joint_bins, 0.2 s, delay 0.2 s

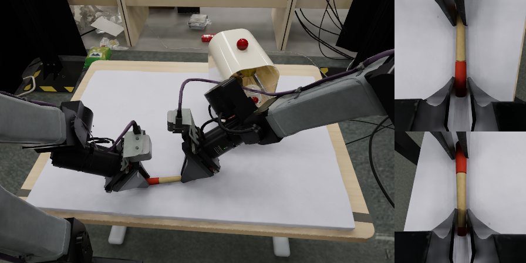R joints 51 125 76 2 -44 -24, 225 144 20, -24 82 -52, 97 16 -19, 11. L joints 11 79 28 -34 53 90, 206 231 21, 20 -78 -60, -98 -18 -9, 16. Camera -116 73 557, 66 7 -75, 8 -100 -3

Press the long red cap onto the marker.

130 125 124 131 133 112 0 128 149 146 101 128 139 31
